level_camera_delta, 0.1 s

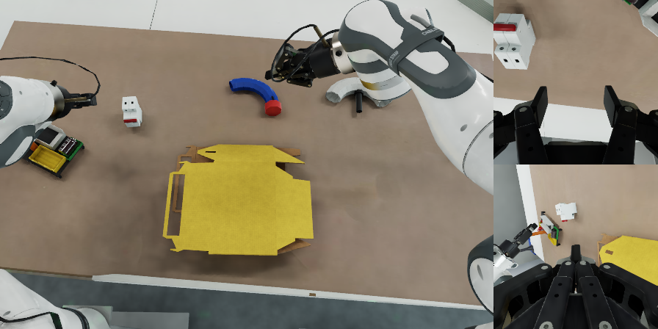R 66 705 567, -81 58 14, 57 82 -10, 0. L -417 809 555, -1 83 56, -99 5 -10, 61. Camera 965, 1 90 43, 100 -2 0

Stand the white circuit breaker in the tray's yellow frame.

R500500500 L506530498499500505501
